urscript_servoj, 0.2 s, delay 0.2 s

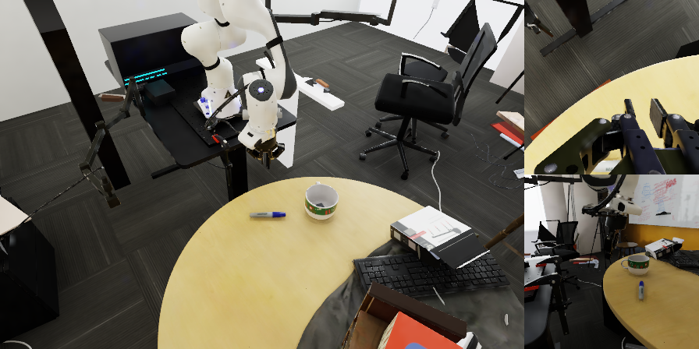R joints -9 13 -2 -142 12 144 13, 412 -55 158, -19 18 -97, 59 80 3, 23. Camera 1113 -566 916, -59 42 -69, 58 82 0
servoj([-0.1566, 0.2346, -0.0355, -2.4851, 0.2178, 2.5103, 0.2217])
rq_move(188)

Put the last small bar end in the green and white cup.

servoj([-0.2420, 0.0652, -0.0950, -2.6481, 0.2844, 2.4019, 0.1360])
rq_move(187)
